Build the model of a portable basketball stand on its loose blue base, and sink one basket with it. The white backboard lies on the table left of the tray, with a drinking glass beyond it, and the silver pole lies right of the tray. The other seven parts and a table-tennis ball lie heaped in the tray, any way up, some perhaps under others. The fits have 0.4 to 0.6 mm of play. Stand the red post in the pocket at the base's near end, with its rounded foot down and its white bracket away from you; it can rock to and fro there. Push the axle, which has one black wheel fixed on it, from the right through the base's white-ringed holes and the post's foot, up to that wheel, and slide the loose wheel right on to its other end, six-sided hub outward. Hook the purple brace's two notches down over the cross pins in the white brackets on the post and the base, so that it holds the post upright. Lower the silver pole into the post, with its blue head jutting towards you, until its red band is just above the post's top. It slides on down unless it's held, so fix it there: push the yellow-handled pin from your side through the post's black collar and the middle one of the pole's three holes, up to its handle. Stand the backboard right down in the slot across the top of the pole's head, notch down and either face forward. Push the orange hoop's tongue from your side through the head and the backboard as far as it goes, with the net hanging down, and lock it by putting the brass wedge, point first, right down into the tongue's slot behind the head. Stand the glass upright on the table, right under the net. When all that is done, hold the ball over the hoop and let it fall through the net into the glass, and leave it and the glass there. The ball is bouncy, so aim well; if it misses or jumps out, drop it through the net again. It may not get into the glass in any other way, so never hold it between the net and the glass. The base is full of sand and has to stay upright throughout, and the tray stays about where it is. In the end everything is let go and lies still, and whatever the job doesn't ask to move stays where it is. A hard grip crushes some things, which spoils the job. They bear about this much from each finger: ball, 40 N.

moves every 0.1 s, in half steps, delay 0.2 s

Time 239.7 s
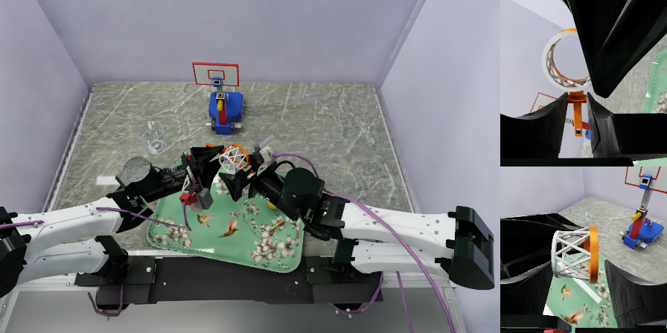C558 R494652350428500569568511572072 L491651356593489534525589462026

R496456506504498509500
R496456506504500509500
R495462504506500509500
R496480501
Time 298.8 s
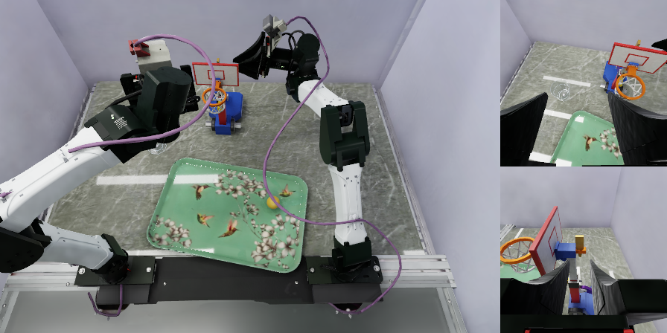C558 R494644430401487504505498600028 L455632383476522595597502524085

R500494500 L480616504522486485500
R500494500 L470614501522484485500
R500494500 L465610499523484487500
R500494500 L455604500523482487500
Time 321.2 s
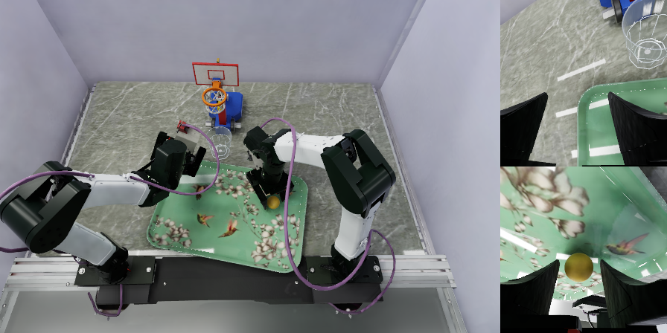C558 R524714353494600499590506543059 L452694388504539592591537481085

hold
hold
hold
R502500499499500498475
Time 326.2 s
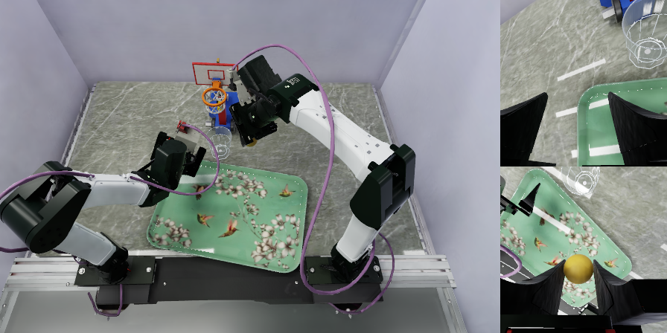C558 R502656379460582541582512556038 L452695388504539592591537481085

R446364564547492522500
R437362574554492528500
R433390580555494530500
R427406587557494531500
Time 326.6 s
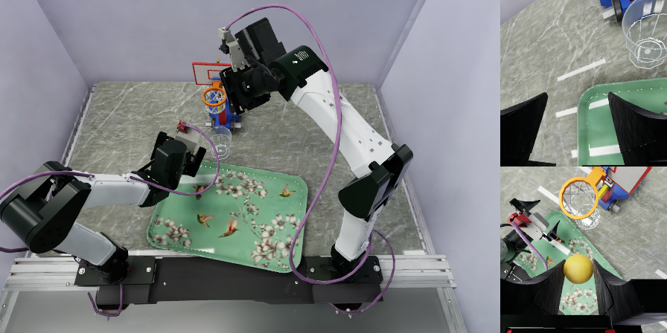C558 R496638386451570553580511560038 L452695388504539592591537481085

R431440581551496527500
R435462575546496525500
R445490562538498520500
R454496552534498517500
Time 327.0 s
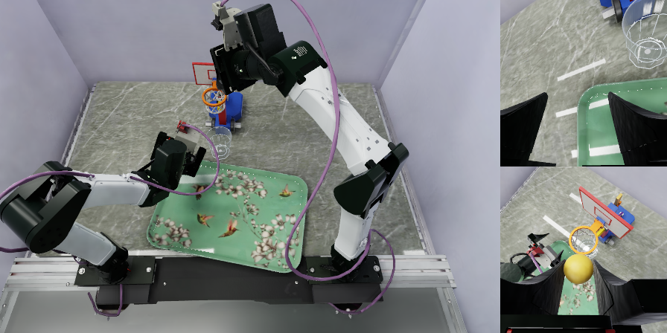C558 R488628396443552563577508563038 L452695388504539592591537481085

R463490542534498517500
R469484536533498519500
R474478527533498517500
R480470521531500518500
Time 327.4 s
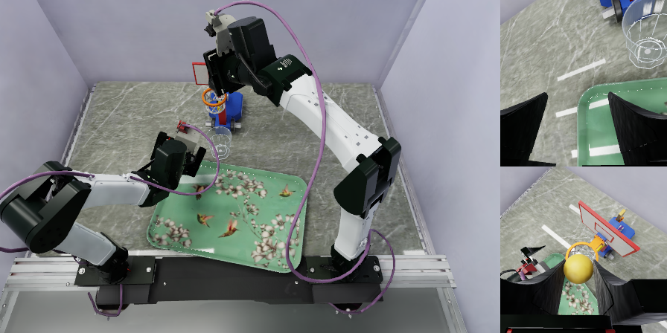C558 R483634402440545566576505565038 L452695388504539592591537481085

R484456515531500520500
R487454511531500518500
R490454508531500518500
R492454507531500518500
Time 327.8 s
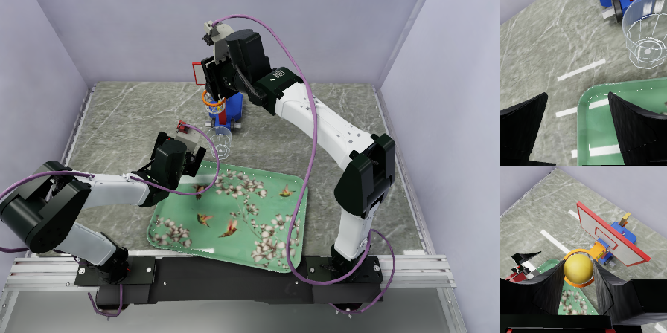C558 R480640405439540568576504565038 L452695388504539592591537481085

R493460505528500517500
R493464505527500515500
R494470502525500514500
R497478499522500513500
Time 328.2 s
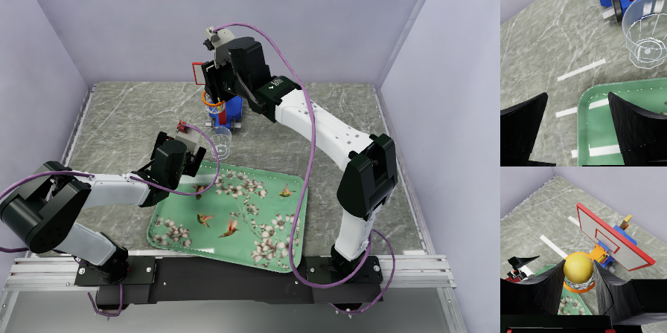C558 R480642406438536570575503566038 L452695388504539592591537481085

R499478498519500510500
R500474496517500511500
R501462497519500510500
R500458496517500511500
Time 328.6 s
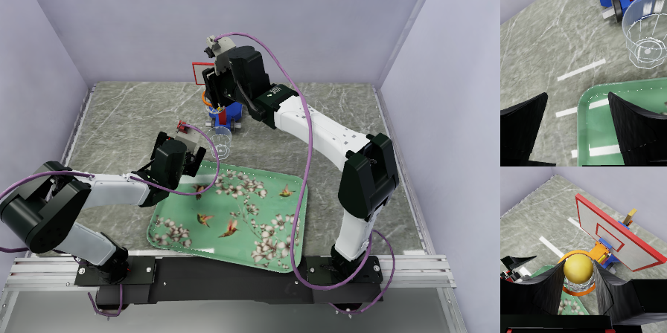C558 R479646406437534570575503566038 L452695388504539592591537481085

R500456496517500511500
R500454496517500511500
R500454496517500511500
R500456496516500509500
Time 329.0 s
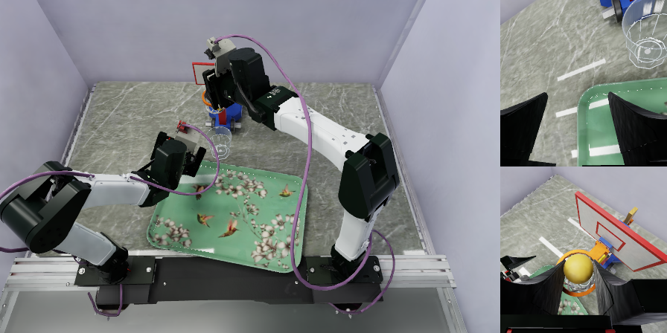C558 R479647406437534570575503566038 L452695388504539592591537481085

R499458498516500509500
R498464501514500508500
R497480503509502505500
R498498505
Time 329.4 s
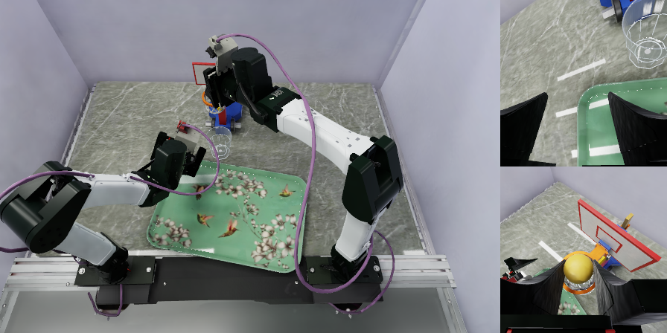C558 R480642405436529571575502566038 L452695388504539592591537481085

R499508503
R499512503
R500512500
R498510501
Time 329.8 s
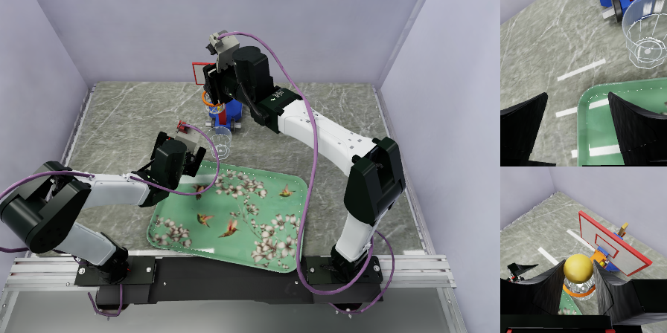C558 R479640406436524573575501566038 L452695388504539592591537481085

R498510501
R498510501
R498508501
R498510501
R498508501
R500508500
R501508502500500500500
R501512502
R501516502499500498500
R501514502
R501510504
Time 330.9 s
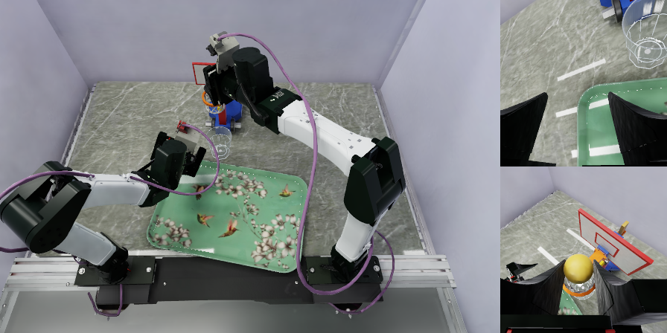C558 R480641406436525573575501566038 L452695388504539592591537481085

R500512504500500500500
R500512504
R500506504
R500504504
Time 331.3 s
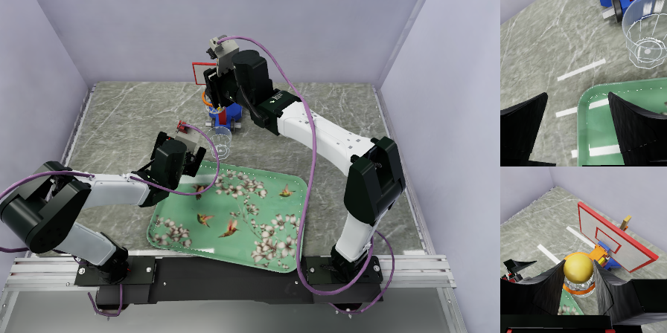C558 R480643406437527573575501566038 L452695388504539592591537481085

R500500504
R498496505
R498496505
R500496504
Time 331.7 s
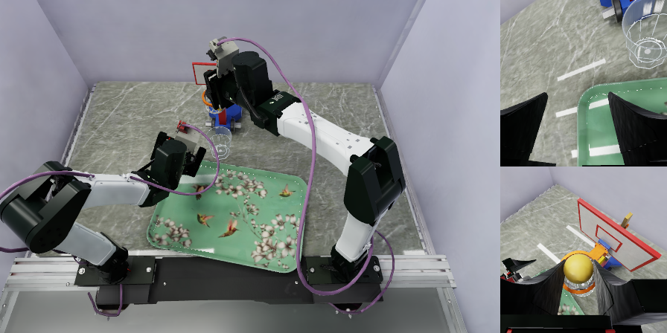C558 R480644405437527572575501566038 L452695388504539592591537481085

hold
hold
hold
hold
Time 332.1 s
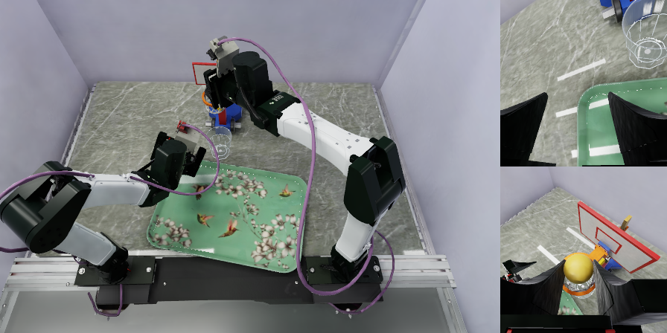C558 R480643406436526573575501566038 L452695388504539592591537481085

hold
hold
R500504500499498498524
R500504500499500498524
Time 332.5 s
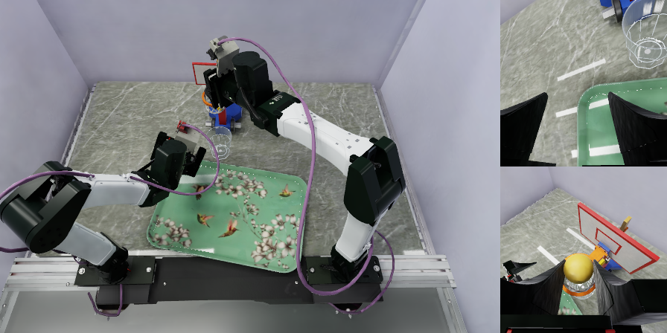C558 R480643406436525573575501566038 L452695388504539592591537481085

R500502500499500498519
hold
hold
hold
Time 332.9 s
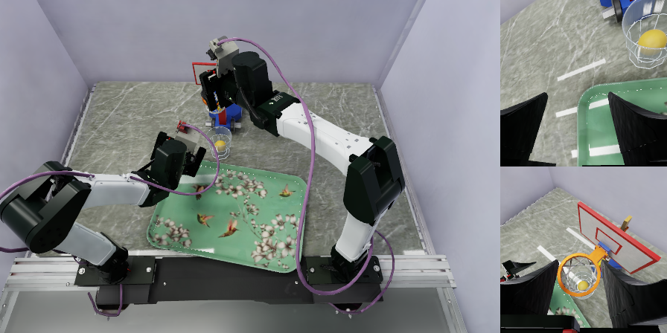C558 R479643406436526573575501566061 L452695388504539592591537481085

hold
hold
hold
hold
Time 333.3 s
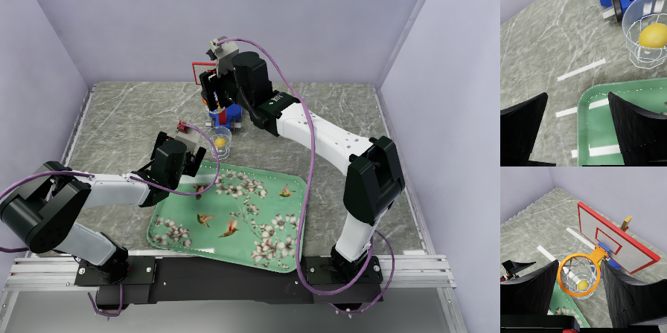C558 R479643406436526573575500566061 L452695388504539592591537481085

hold
hold
hold
R504494494
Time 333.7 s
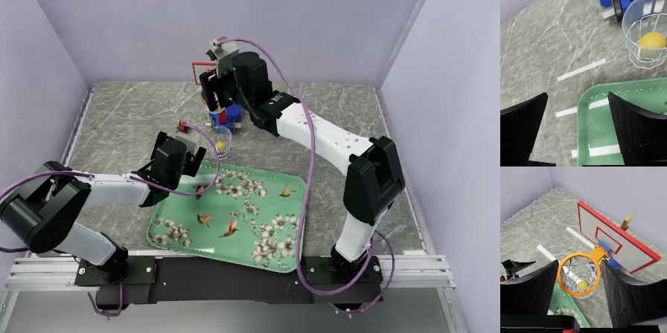C558 R480644406436526573575500566061 L452695388504539592591537481085

R509492490498500501500
R521486477
R533480463
R545464446
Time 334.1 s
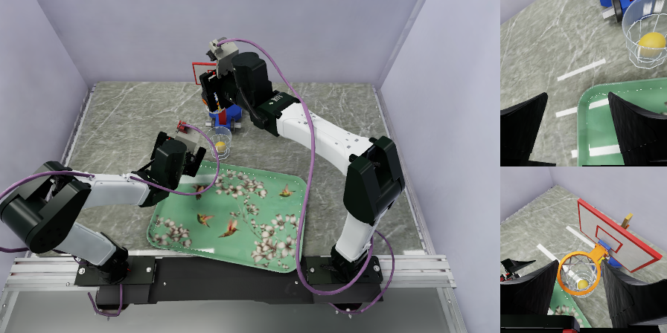C558 R480645406437528572575500566061 L452695388504539592591537481085

R557450432
R556442435
R552450441
R538468455
